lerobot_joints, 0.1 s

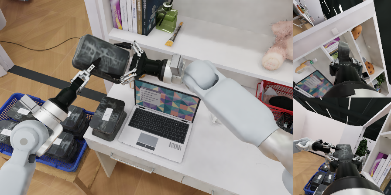R joints 20 68 -61 73 69 15 -36, 557 205 465, 3 100 -3, 94 -1 35, 100. L joints 77 -64 -48 -129 -99 21 -14, 534 237 461, 93 -32 18, -32 -44 84, 46. Camera 87 -55 1003, 55 16 -82, 27 -96 0
{"right_j1.pos": 19.9, "right_j2.pos": 68.2, "right_j3.pos": -61.4, "right_j4.pos": 73.0, "right_j5.pos": 69.1, "right_j6.pos": 14.8, "right_j7.pos": -36.5, "right_grip.pos": 99, "left_j1.pos": 76.7, "left_j2.pos": -63.6, "left_j3.pos": -47.9, "left_j4.pos": -128.5, "left_j5.pos": -99.2, "left_j6.pos": 21.3, "left_j7.pos": -14.0, "left_grip.pos": 46}

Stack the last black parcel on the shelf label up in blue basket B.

{"right_j1.pos": 19.9, "right_j2.pos": 68.2, "right_j3.pos": -61.4, "right_j4.pos": 73.0, "right_j5.pos": 69.1, "right_j6.pos": 14.8, "right_j7.pos": -36.4, "right_grip.pos": 100, "left_j1.pos": 76.7, "left_j2.pos": -63.5, "left_j3.pos": -47.9, "left_j4.pos": -128.5, "left_j5.pos": -99.1, "left_j6.pos": 21.3, "left_j7.pos": -14.0, "left_grip.pos": 1}
